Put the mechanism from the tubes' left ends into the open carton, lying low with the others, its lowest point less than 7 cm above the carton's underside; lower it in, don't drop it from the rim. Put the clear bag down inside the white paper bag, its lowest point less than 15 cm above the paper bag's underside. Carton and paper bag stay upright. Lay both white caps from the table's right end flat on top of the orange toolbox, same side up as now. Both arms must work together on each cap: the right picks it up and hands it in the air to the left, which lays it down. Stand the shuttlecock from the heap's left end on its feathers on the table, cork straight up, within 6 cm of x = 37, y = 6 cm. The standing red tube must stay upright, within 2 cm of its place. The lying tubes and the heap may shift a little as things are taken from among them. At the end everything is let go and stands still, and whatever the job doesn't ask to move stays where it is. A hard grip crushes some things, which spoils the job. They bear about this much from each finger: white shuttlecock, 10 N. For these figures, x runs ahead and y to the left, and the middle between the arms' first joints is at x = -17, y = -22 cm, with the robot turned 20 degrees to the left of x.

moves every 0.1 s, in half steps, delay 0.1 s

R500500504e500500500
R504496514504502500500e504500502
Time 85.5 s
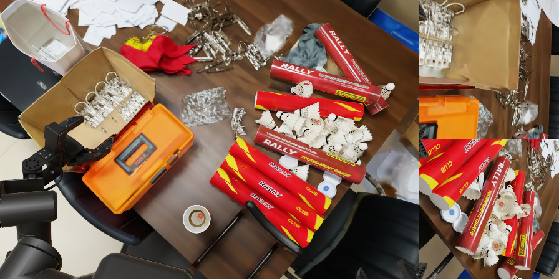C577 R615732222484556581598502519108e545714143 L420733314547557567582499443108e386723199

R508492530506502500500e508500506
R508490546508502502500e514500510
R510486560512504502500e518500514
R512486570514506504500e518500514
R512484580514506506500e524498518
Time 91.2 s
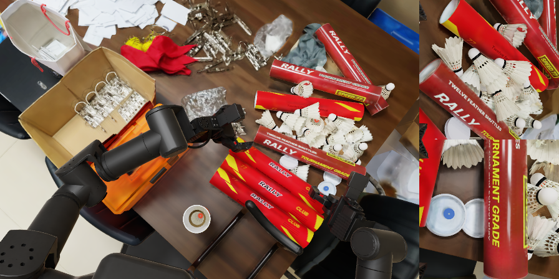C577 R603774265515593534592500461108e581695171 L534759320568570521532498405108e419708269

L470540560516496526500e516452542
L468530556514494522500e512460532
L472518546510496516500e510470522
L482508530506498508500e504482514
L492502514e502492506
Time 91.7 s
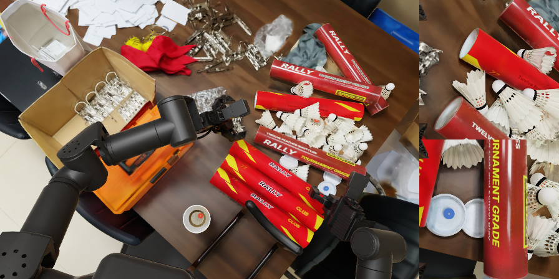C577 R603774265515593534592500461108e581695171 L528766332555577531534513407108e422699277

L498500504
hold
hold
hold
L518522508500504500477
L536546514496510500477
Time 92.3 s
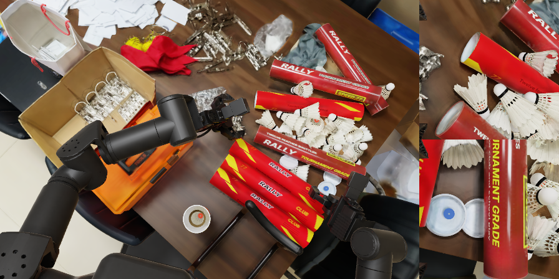C577 R603774265515593534592500461108e581695171 L529767333556577531534513407105e425698277

L538552512494510500481
L522556516498504502492
L514566514
L506560506
L500548502
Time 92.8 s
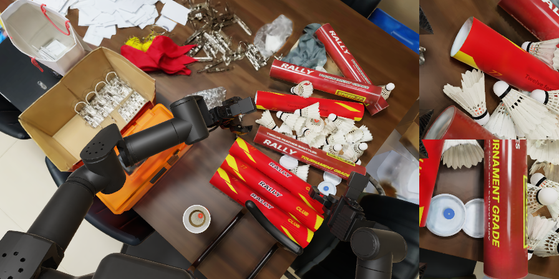C577 R603774265515593534592500461108e581695171 L536781336557578526529511405086e436697274

L498528500500500500466
L498512496500500500466
L500504496500500500473
L498504498500500502480
L498504498500500500480
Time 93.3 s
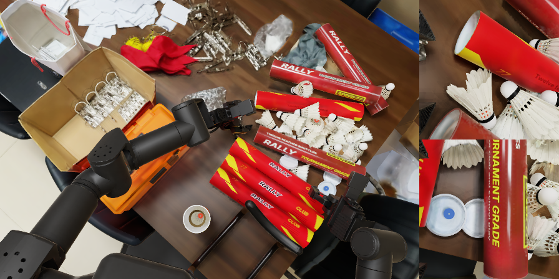C577 R603774265515593534592500461108e581695171 L536784336557578527529511405073e438697274

L498504496500500500480
L488472510
L480438524
L486406526e454464542
L498394514e458460540
L502434506
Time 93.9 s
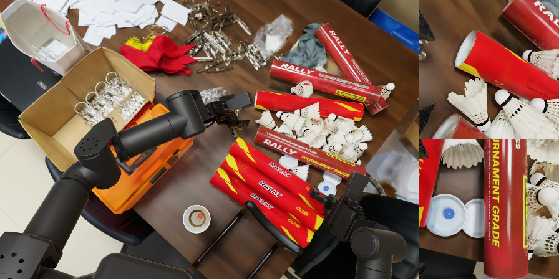C577 R603774265515593534592500461108e581695171 L532771339556579526530510405073e432694278

L504474504
hold
hold
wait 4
L500452500500496500490
L500406498500494500490
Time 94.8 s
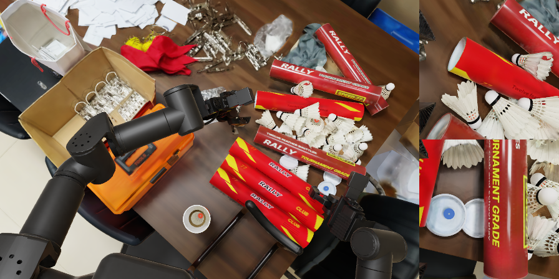C577 R603774265515593534592500461108e581695171 L531766338555579527531511405073e428690281

L498374506502494498490
L486376508502492498490
L460388512502490498490
L444396514502490496490
L424416518502490498490
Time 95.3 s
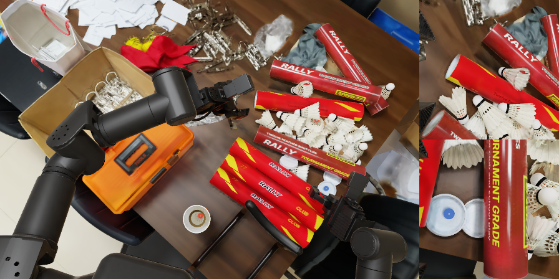C577 R603774265515593534592500461108e581695171 L523739340553579531538511408073e420684285

L414430516502492498490e424474514
L418450516500494498490e426474510
L426462520502494500490
L434468512
L460480508502498500490
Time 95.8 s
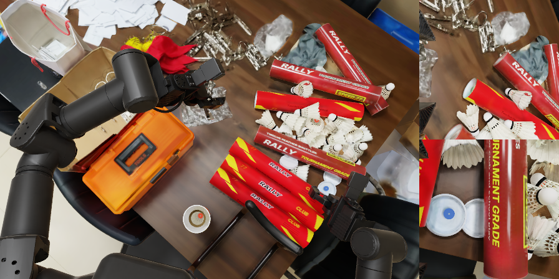C577 R603774265515593534592500461108e581695171 L503726343552578534543511410073e404680287

L456484508500496500490
L446482504500496498490e444474498
L428478516502492500490e432466496
L454482514
L458482510502498500490
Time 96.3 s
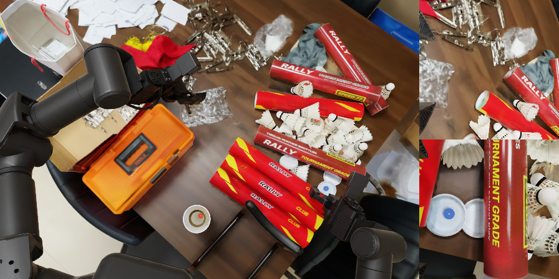C577 R603774265515593534592500461108e581695171 L490723345550578537547511412073e391676286

L444484506500496498490
L428482514500494498490
L456488508e460476490
L456490508502496500490e460474488
L442488508502496500490
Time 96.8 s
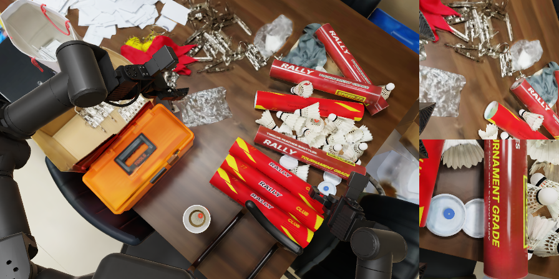C577 R603774265515593534592500461108e581695171 L477720346550578537549510413073e381672283

L426488514502494500490
L456490510
L456494508500496500490
L442496506
L424494512502494500490
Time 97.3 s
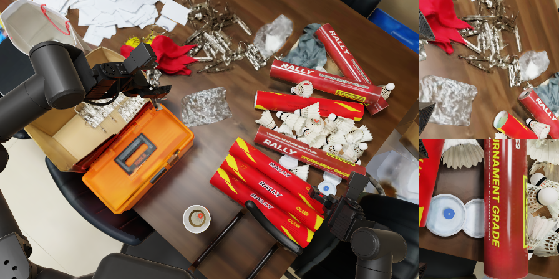C577 R603774265515593534592500461108e581695171 L462719348548578539552510415073e371669278

L454496508
L458498506500496500490
L444498506500496498490
L424498512502494500490
L454498506
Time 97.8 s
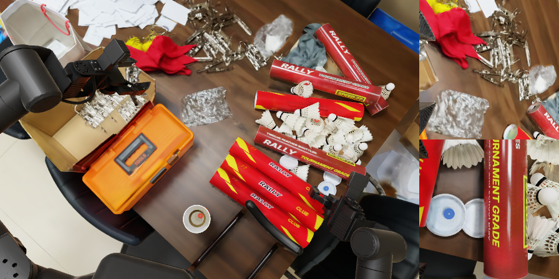C577 R603774265515593534592500461108e581695171 L446718350546578542556511418073e361666271

L458506506500496500490
L446514506500496498490
L424520512500492500490
L454514504
L468530504
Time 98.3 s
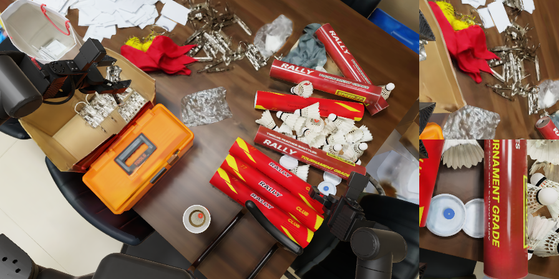C577 R603774265515593534592500461108e581695171 L433721351544578544559511420073e354664264

L468548508
L454566506498496502490
L472540504
L488544504
L496558508
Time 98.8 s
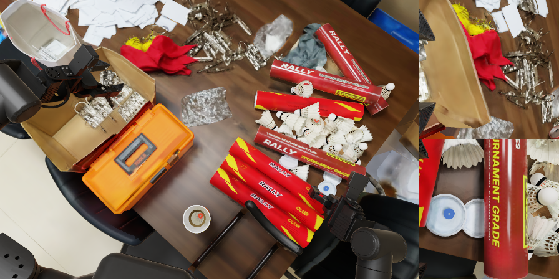C577 R603774265515593534592500461108e581695171 L427731354544578545560511421073e352665261

L494580502
L496552500
L498550502
L502560508
L500580502
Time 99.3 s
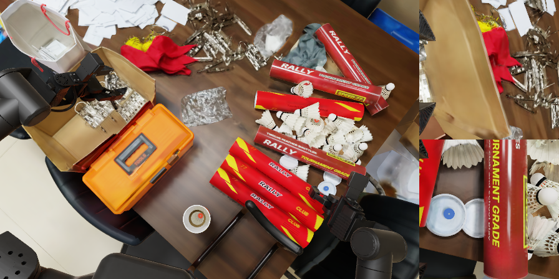C577 R603774265515593534592500461108e581695171 L427747354544578545560511421073e353669262

L500552500
L500548502
L502558508
L500574502
L500552500
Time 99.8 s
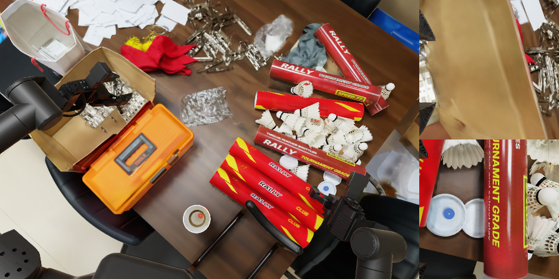C577 R603774265515593534592500461108e581695171 L427762355544578544560511421073e357675263

L500540502
L502536504
L500538500
L502530500
L502524502
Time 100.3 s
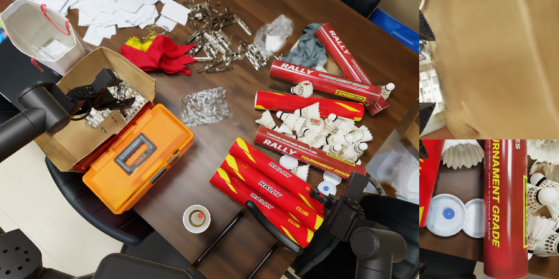C577 R603774265515593534592500461108e581695171 L427771356544578544560511421073e359680264

L502520502
L500516500
L500512500
L502512502
L502512502
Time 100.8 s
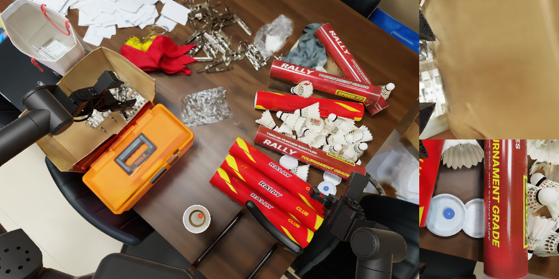C577 R603774265515593534592500461108e581695171 L427775356544578544561511421073e361682265

L502514500
L502508500
L502504500
hold
hold
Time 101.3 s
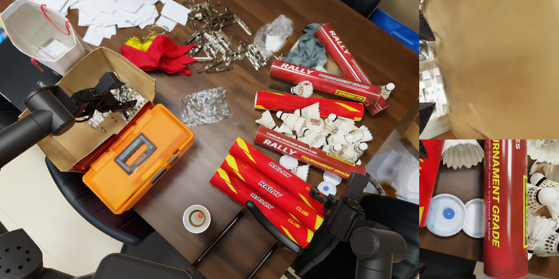C577 R603774265515593534592500461108e581695171 L427777356544578544560511421073e361683265

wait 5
L500500500500500500514
L500500500500500500514
L500500500500500500512
L500500500500500500505
hold
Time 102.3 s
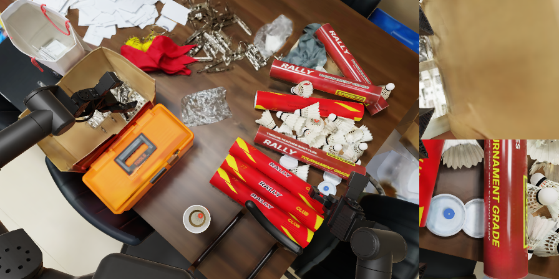C577 R603774265515593534592500461108e581695171 L427776356544578544560511421085e361682265

hold
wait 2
L498454498
L496406496
L496374504
L500376504
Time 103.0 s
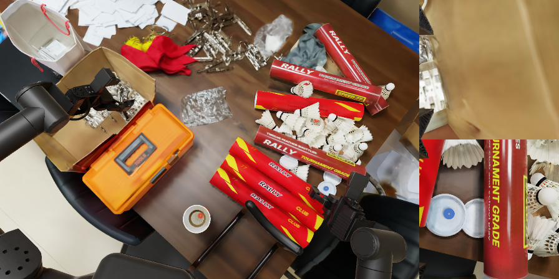C577 R603774265515593534592500461108e581695171 L426762355544579544560510421085e357676263

L500380502
L500378502
L500376500
L500376500
L498376502
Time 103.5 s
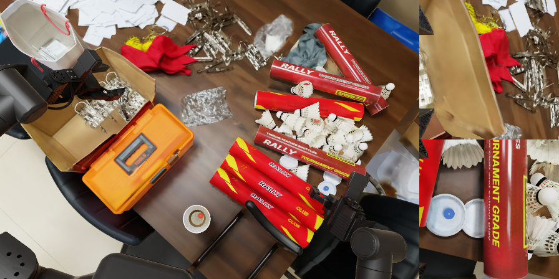C577 R603774265515593534592500461108e581695171 L426734354544579543560510421085e353666262

L498376502
L500424504
L502470504
hold
hold
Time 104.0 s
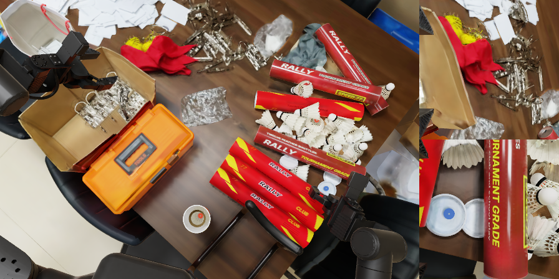C577 R603774265515593534592500461108e581695171 L425718354544578545560511421085e352661262

hold
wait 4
L504502504502502500500e500502500
L518504514508504500500e504506504
L538510528516508500500e510514512
L560518536522512498500e516522518
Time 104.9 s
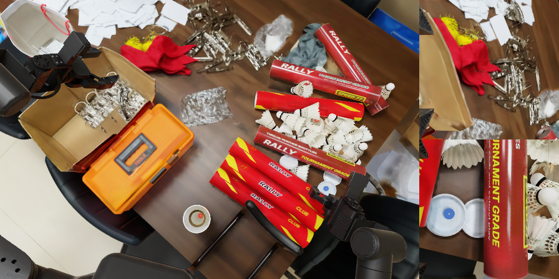C577 R603774265515593534592500461108e581695171 L429718358545575548558516420085e353663263

L580520536526516496500e522526522
L598520530530520496500e526532524
L618518520534524494500e530536526
L636516500536528490500e534540524
L648514476534532488500e536542522
